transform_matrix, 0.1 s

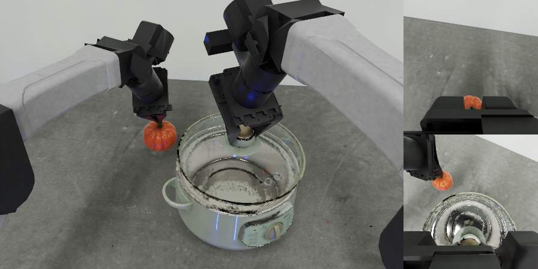R 397 -98 210, 44 21 -87, 43 -90 1, 42. L 538 87 121, 63 -1 -78, 9 -99 9, 4. Camera -33 -61 601, 74 6 -67, 8 -100 0
right matrix: 0.785 0.433 0.444 0.397 0.380 -0.902 0.207 -0.098 0.490 0.006 -0.872 0.210; gripper: 0.042
left matrix: 0.773 0.089 0.628 0.538 0.124 -0.992 -0.012 0.087 0.622 0.087 -0.778 0.121; gripper: 0.004

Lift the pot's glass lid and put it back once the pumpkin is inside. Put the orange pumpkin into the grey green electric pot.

right matrix: 0.763 0.440 0.473 0.404 0.377 -0.898 0.227 -0.094 0.525 0.005 -0.851 0.221; gripper: 0.000
left matrix: 0.765 0.087 0.638 0.539 0.128 -0.992 -0.018 0.085 0.631 0.096 -0.770 0.127; gripper: 0.000
